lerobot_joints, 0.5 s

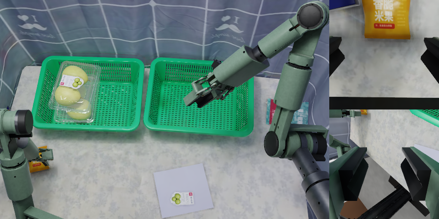R joints 161 -93 -61 -71 44 141 21, 447 -104 320, -25 66 -71, 24 -67 -71, 34. L joints 51 114 -101 -112 27 144 -13, 344 371 54, 0 0 -100, 27 -96 0, 73. Camera 17 -39 1180, 42 1 -91, 3 -100 0
{"right_j1.pos": 160.6, "right_j2.pos": -92.9, "right_j3.pos": -60.8, "right_j4.pos": -71.2, "right_j5.pos": 43.8, "right_j6.pos": 140.9, "right_j7.pos": 21.4, "right_grip.pos": 45, "left_j1.pos": 51.2, "left_j2.pos": 114.5, "left_j3.pos": -100.6, "left_j4.pos": -112.5, "left_j5.pos": 27.3, "left_j6.pos": 143.6, "left_j7.pos": -12.7, "left_grip.pos": 97}

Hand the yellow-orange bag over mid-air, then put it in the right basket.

{"right_j1.pos": 160.6, "right_j2.pos": -92.9, "right_j3.pos": -60.8, "right_j4.pos": -71.2, "right_j5.pos": 43.8, "right_j6.pos": 140.9, "right_j7.pos": 21.4, "right_grip.pos": 47, "left_j1.pos": 55.3, "left_j2.pos": 114.4, "left_j3.pos": -102.7, "left_j4.pos": -106.3, "left_j5.pos": 23.7, "left_j6.pos": 133.3, "left_j7.pos": -14.4, "left_grip.pos": 99}
